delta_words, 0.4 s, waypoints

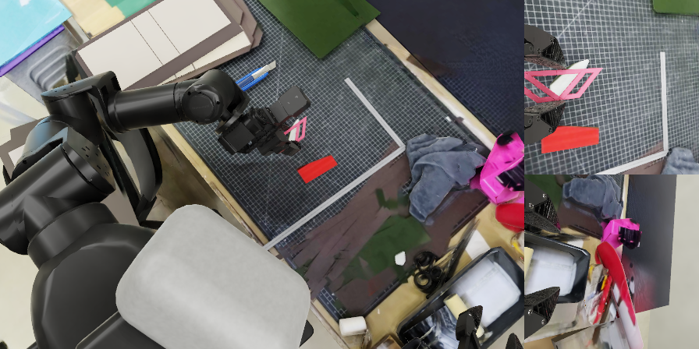R 443 821 -86, 55 57 61, 74 0 -67, 70. L 72 962 334, 46 85 26, 51 -1 -86, 41. Camera 1024, 0 97 24, 100 0 0

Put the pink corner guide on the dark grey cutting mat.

R right 0 open 1 L left 41 down 20 away 103 tipaway 1 ccw 1 close 41
